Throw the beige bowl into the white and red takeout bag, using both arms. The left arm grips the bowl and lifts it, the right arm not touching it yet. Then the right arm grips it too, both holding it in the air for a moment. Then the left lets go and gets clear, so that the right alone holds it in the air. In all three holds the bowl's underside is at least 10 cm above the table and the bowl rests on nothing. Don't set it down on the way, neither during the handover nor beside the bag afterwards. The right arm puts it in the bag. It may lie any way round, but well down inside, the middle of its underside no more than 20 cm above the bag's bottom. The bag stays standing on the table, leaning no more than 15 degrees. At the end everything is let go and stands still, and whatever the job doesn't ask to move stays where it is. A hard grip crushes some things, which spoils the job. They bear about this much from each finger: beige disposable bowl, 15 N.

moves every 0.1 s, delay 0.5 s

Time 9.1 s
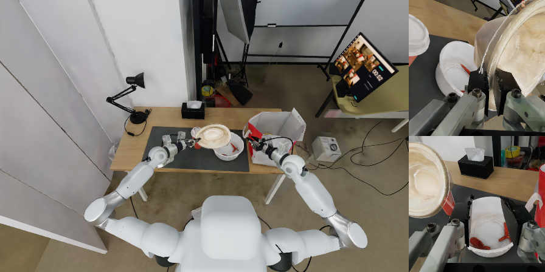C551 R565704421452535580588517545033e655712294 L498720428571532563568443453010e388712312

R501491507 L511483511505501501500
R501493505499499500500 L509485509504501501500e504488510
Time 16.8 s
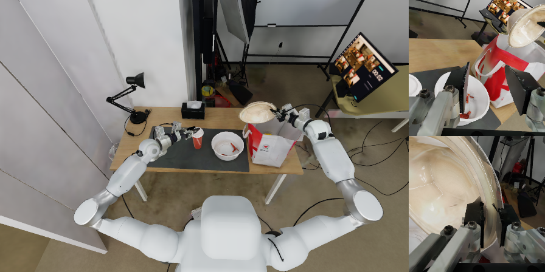C551 R602685458459531586585479549013e650675306 L492695425574523564567459438040e385699306

R510496504500501496500
R504497503
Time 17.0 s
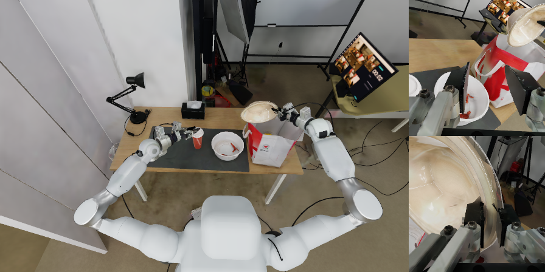C551 R605684459461533586584474548013e650674307 L492694425574523564567459438040e384698306

R505499502500500498500
R505499502499500497500
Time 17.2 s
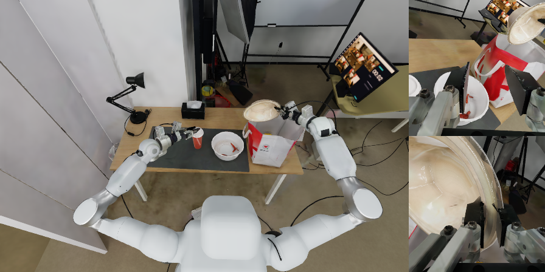C551 R607684460462534586583472548013e649673308 L492694425574523564567459438040e384697306

R506498503499501497500
R507497503500501497500
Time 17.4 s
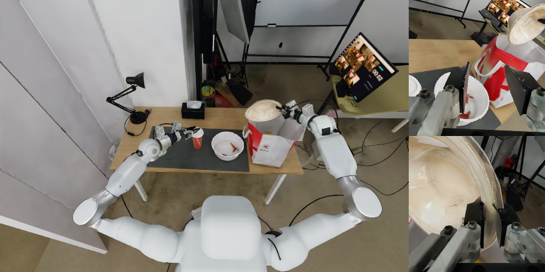C551 R609683461464535586583470547013e649672308 L492694425574523564567459438040e384697306

R506498502500500497500
R504499502 Le500494499
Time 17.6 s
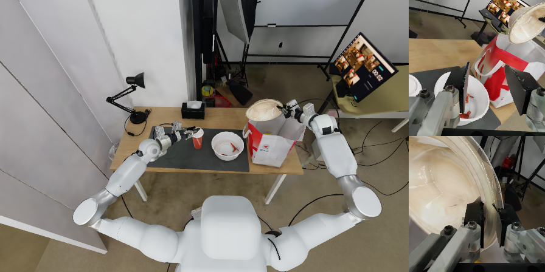C551 R611683461465536586583469547013e648672309 L492695425574523564567459438040e384697306

R501498501 Le500494499
hold
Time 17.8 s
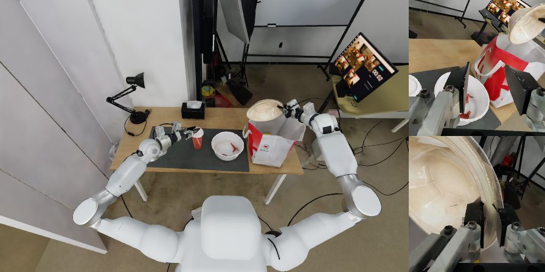C551 R612683462466537586582468546013e648671309 L492694425574523564567459438040e384697306

hold
hold
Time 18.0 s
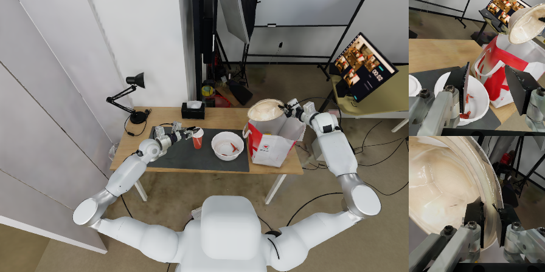C551 R613683462467538586582466546013e647671309 L492694425574523564567459438040e384696306

hold
hold
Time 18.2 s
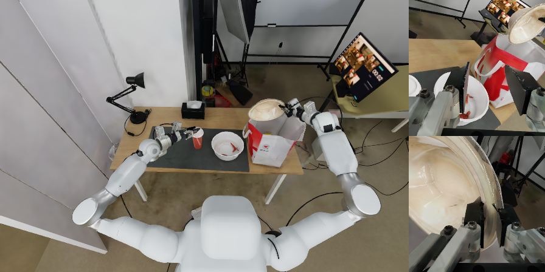C551 R614683463467538586582466546013e647670310 L492694425574523564567459438040e384696306

hold
hold
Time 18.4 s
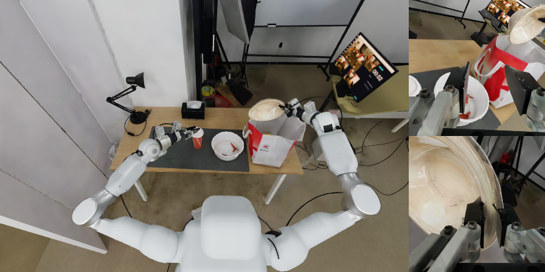C551 R614683463467538586582466546013e647670310 L492694425574523564567459438040e384696306

hold
R506499500499501498500
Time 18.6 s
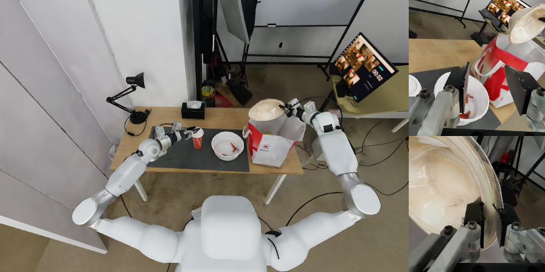C551 R614683462467538586582466546013e647670310 L492695425574523564567459438040e384696306

R513498501498502496500
R523501502495504493500
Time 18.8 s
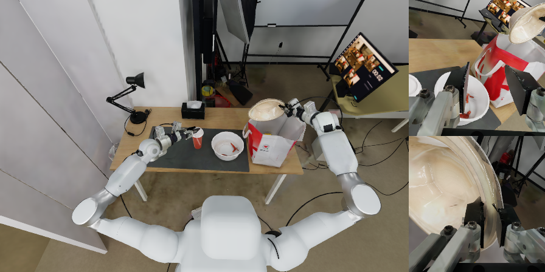C551 R614683462467538586582466546013e647670310 L492694425574523564567459438040e384696306

R529506502492505489500
R526516502491503487500
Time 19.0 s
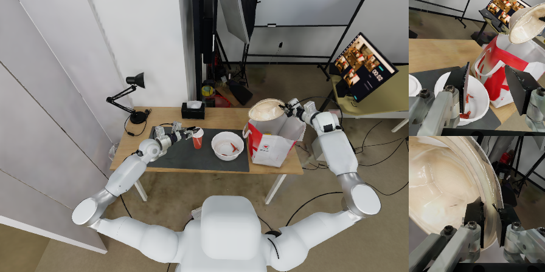C551 R614683462467538586582465546013e647670310 L492694425574523564567459438040e384695306

R521524502490501487500
R516533501489499487500
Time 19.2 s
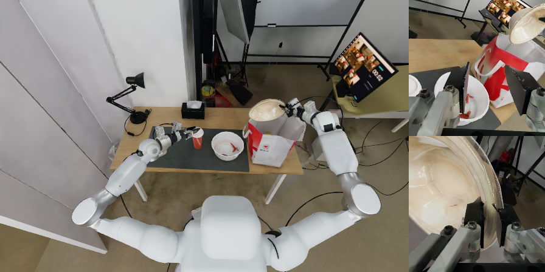C551 R616682462469541586581464546013e646669310 L492694425574523564567459438040e384695306

R511534501490498488500
R507537501490497490500
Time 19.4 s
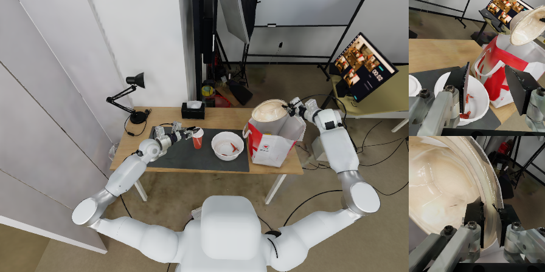C551 R622684463475548584579460546013e644666312 L492694425574523564567459438040e384695306

R504537501490497491500
R503537501491497491500
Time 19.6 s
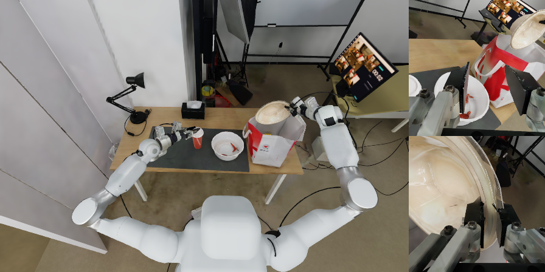C551 R626689463480556580575456549013e642663315 L492694425574523564567459438040e384695306

R501536500492496491500
R500537500492496492500
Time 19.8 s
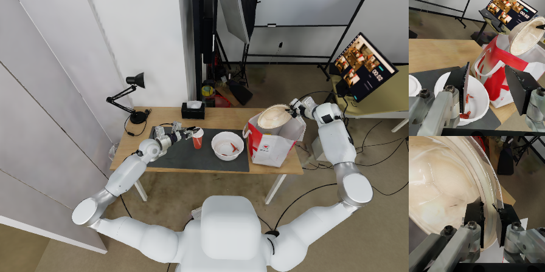C551 R628696463484564575570454554013e639661318 L492694425574523564567459438040e384695306

R499537500492496493500
R499538500492495493500
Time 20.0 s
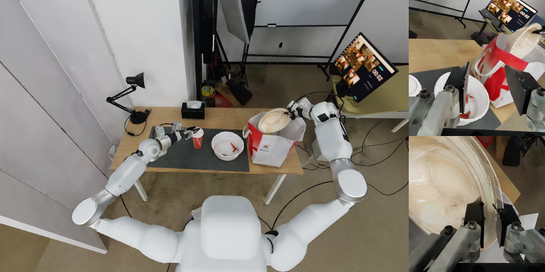C551 R628703462486570570566454559013e636660322 L492694425574523564567459438040e384695306

R499537500493495493500
R499537500493496494500
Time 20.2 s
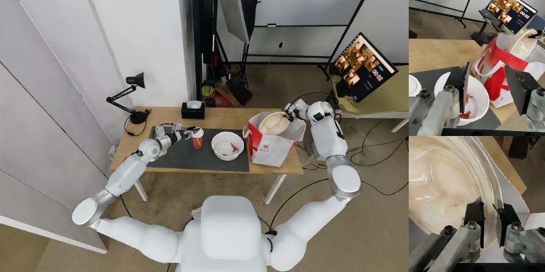C551 R628710462489575566561453564013e633660325 L492694425574523564567459438040e384695306

R498537500493496494500
R498537500494496494500
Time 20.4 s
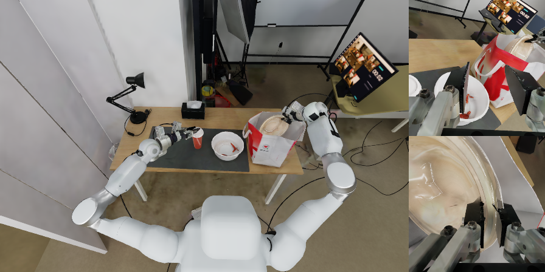C551 R628718462491579561556454569013e631661328 L492694425574523564567459438040e384695306

R498537500494495495500e492517516
R500523500496497497500e496513510
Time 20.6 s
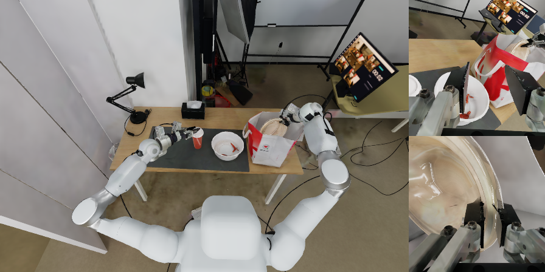C551 R627725462492582556551455573013e629662332 L492694425574523564567459438040e384695306

R498519501497498498500
R498519501497498497500
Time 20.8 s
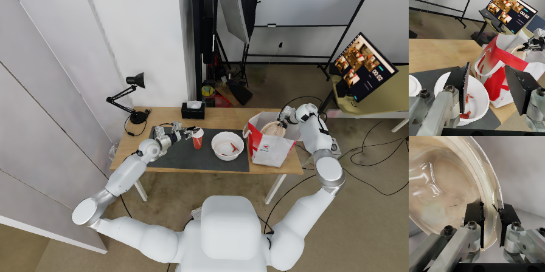C551 R627732462494585552547456577013e626663335 L492694425574523564567459438040e384695306

R498521500497498498500
R500518500497498498500
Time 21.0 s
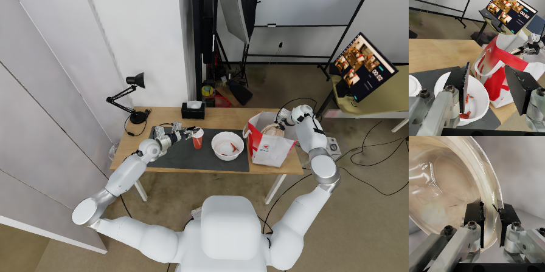C551 R626739462496588548542458581013e625666338 L492694425574523564567459438040e384695306

R502515500498499498500
R500513500
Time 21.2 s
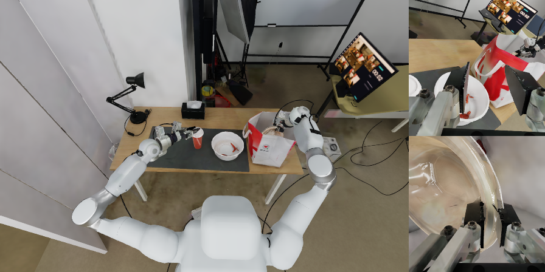C551 R626742462496588547540459582013e623668340 L492694425574523564567459438040e384695306

R501508500499499499500
R501507500
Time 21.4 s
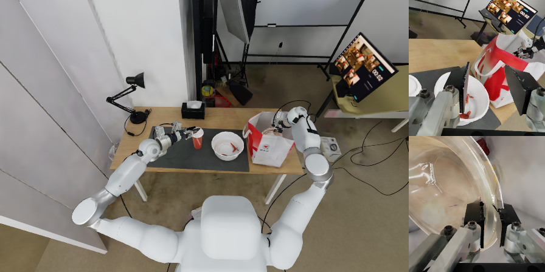C551 R625747462497590544538460583013e622669342 L492694425574523564567459438040e384695306

R501508500499500499500
R501509500499499499500
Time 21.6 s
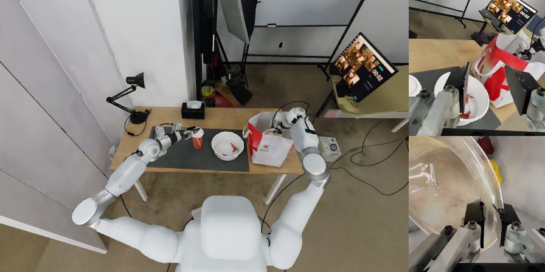C551 R625749462497590543537461584013e621671343 L492694425574523564567459438040e384695306

R500506500
R501506500
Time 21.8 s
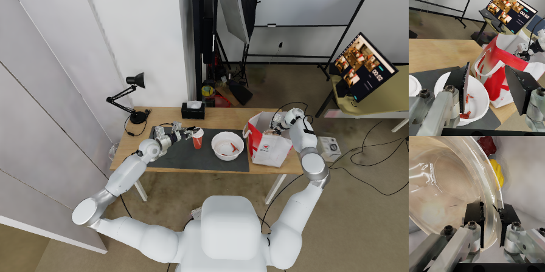C551 R625751462497591542536461585013e621671344 L492694425574523564567459438040e384695306

R501508500499500499500
R501507500
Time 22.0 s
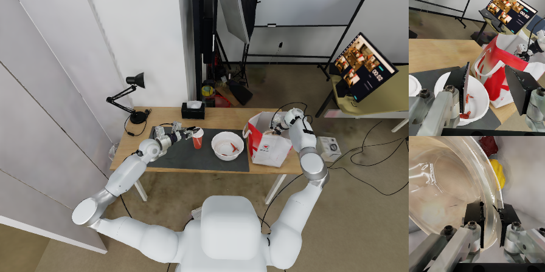C551 R625752462498591542536462585013e620672344 L492694425574523564567459438040e384695306

R500503500
hold
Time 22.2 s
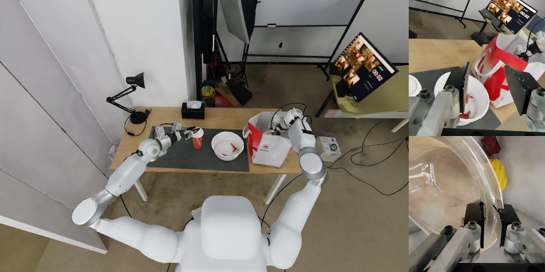C551 R625753463498591541535462586013e620672344 L492694425574523564567459438040e384695306

R501501499
hold
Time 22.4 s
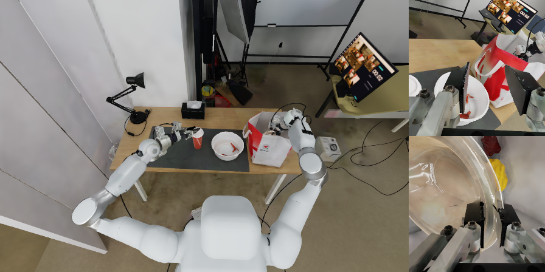C551 R625754463498591541535462586013e620673345 L492694425574523564567459438040e384695306

hold
hold
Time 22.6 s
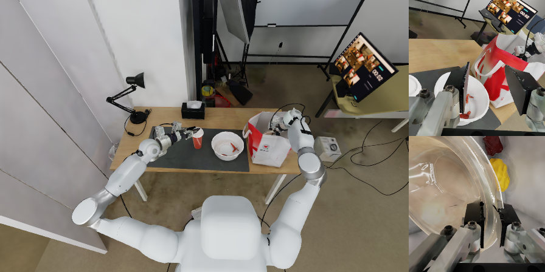C551 R625755463498591541534462586013e619673345 L492694425574523564567459438040e384695306

hold
R501500500500500500527
R501500500500500500527
R502492498500500500520
R502484497500500500506
R503472502502500500500
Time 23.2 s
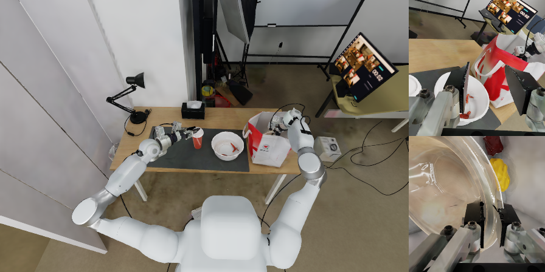C551 R625755463498591541534462586013e619673345 L492694425574523564567459438040e384695306

R504466507
R506458512505500500500
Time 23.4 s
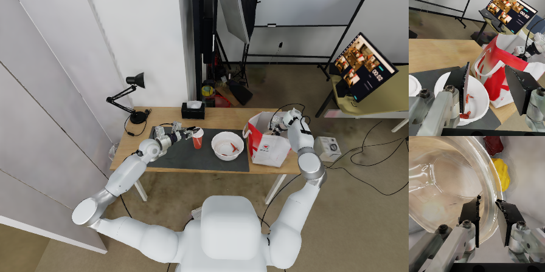C551 R625755463498591541534462586034e619673345 L492694425574523564567459438040e384695306

R505452517508500500500e497492499
R502449512510500501500
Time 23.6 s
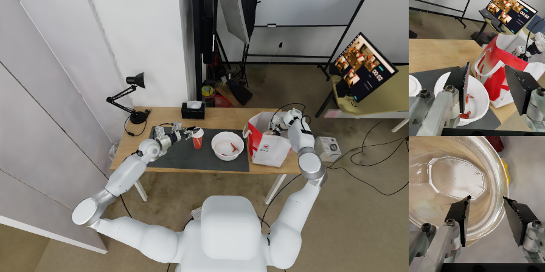C551 R626752462498591541534462586039e620672345 L492694425574523564567459438040e384695306

R499448507512500502500
R495450493514500502500
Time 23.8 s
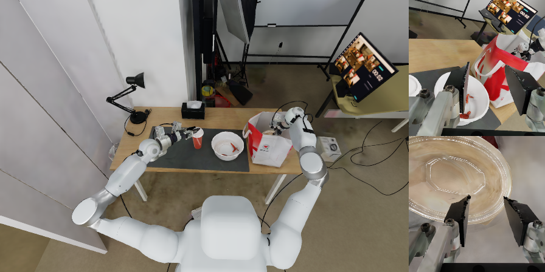C551 R627746462498591541534462586039e619670344 L492694425574523564567459438040e384695306

R489454482515499502500
R484464474513498502500
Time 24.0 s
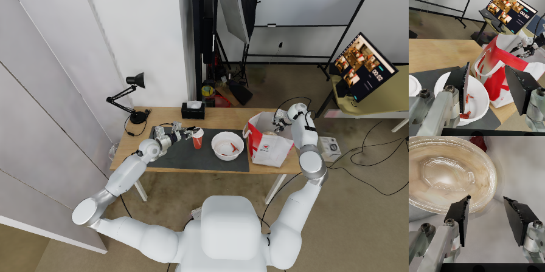C551 R628737466499589546534457584039e619668344 L492694425574523564567459438040e384695306

R482472474511498502500e535503456
R485482479507497501500e525507470
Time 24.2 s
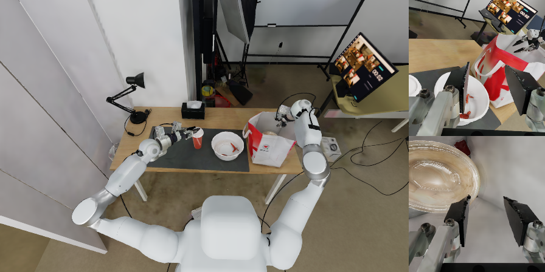C551 R629726468498584553535450580039e622664339 L492694425574523564567459438040e384695306

R487487485505498501500
R492493493503499500500
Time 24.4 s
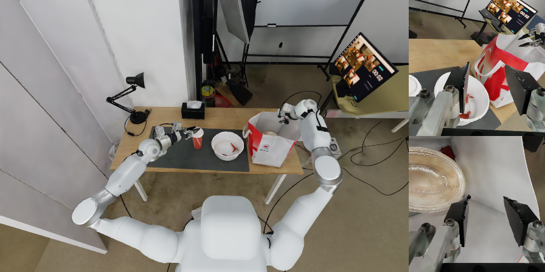C551 R629717465499578563536442573039e630661329 L492694425574523564567459438040e384695306

R495497498
R498499500
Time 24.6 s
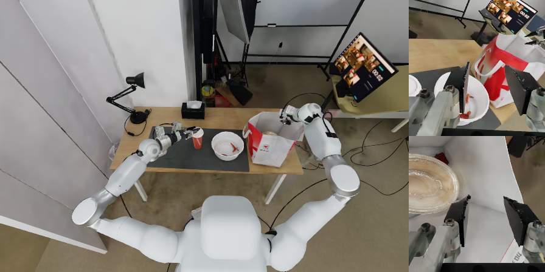C551 R627711460498572569537436568039e637660320 L492694425574523564567459438040e384695306

hold
hold
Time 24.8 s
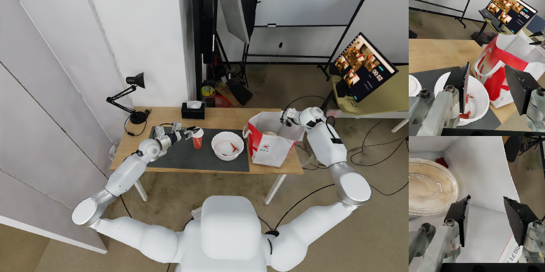C551 R625708457497570572536434566039e640662316 L492694425574523564567459438040e384695306

hold
hold
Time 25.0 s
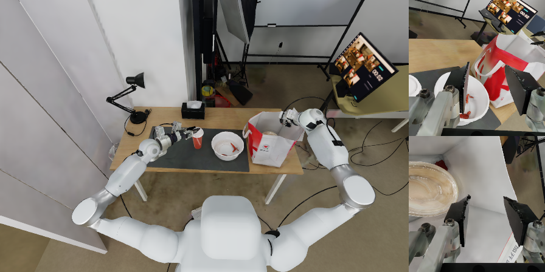C551 R624708456496569572536434566039e641662314 L492694425574523564567459438040e384695306

hold
hold
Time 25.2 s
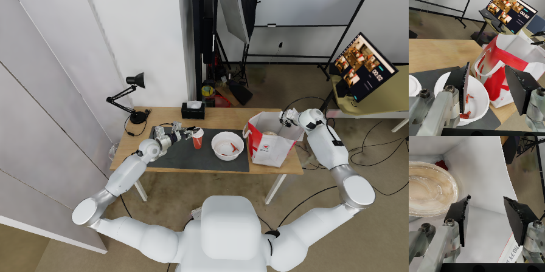C551 R624708456496569572536434566039e641662314 L492694425574523564567459438040e384695306

hold
hold
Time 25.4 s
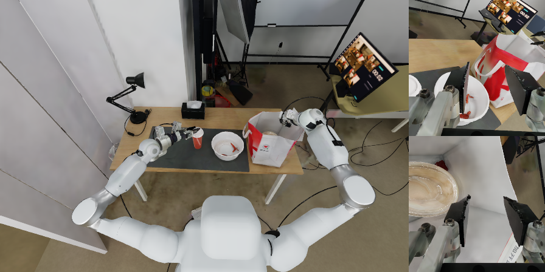C551 R624708456496569572536434566039e641662314 L492694425574523564567459438040e384695306

hold
hold
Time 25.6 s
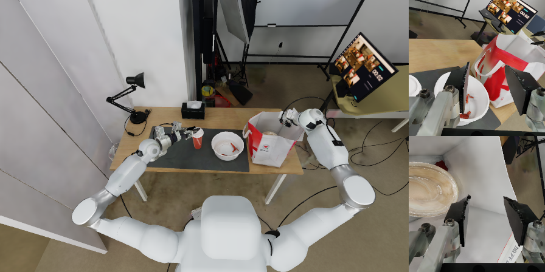C551 R624708456496569572536434566039e641662314 L492694425574523564567459438040e384695306

hold
hold
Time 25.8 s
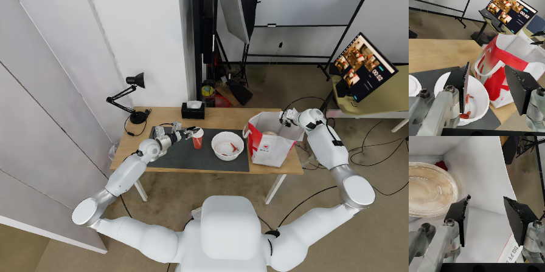C551 R624708456496569572536433566039e641662314 L492694425574523564567459438040e384695306

hold
hold
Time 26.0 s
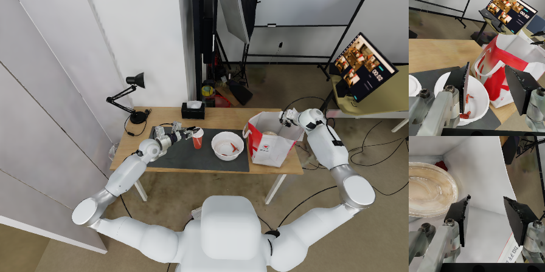C551 R624708456496569572536433566039e641662314 L492694425574523564567459438040e384695306

done
